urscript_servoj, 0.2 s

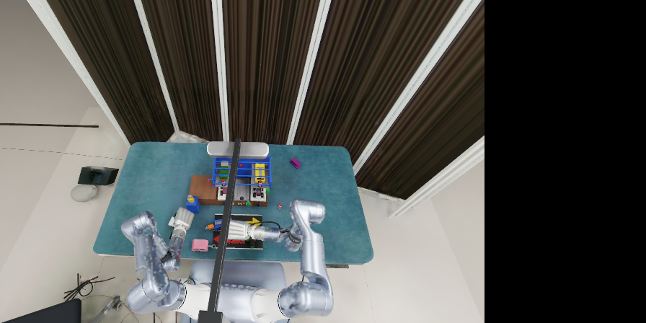R joints 90 -82 -24 -101 -76 62 -39, 300 8 104, 0 0 -100, -3 100 0, 78, tips -27 81 124, -39 145 135, -34 77 77, -48 82 64, -65 80 58. L joints -60 -91 17 -111 21 97 59, 354 283 37, 5 25 -97, 97 -23 -1, 41, tips -5 96 120, 12 127 148, 13 82 72, 32 78 72, 49 80 66. Camera -93 -35 1273, 56 3 -82, 5 -100 0
servoj([1.5722, -1.4355, -0.4229, -1.7704, -1.3303, 1.0895, -0.6839]) # right
rq_move(67) # right
set_thumb([-0.027, 0.081, 0.124]) # right
set_index([-0.039, 0.145, 0.135]) # right
set_middle([-0.034, 0.077, 0.077]) # right
set_ring([-0.048, 0.082, 0.064]) # right
set_little([-0.065, 0.080, 0.058]) # right
servoj([-1.0526, -1.5934, 0.2924, -1.9430, 0.3632, 1.7013, 1.0381]) # left
rq_move(155) # left
set_thumb([-0.005, 0.096, 0.120]) # left
set_index([0.012, 0.127, 0.148]) # left
set_middle([0.013, 0.082, 0.072]) # left
set_ring([0.032, 0.078, 0.072]) # left
set_little([0.049, 0.080, 0.066]) # left

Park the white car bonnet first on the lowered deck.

rq_move(51) # right
servoj([-1.0646, -1.5658, 0.2888, -1.9832, 0.3599, 1.7158, 1.0463]) # left
rq_move(188) # left
set_thumb([-0.005, 0.095, 0.121]) # left
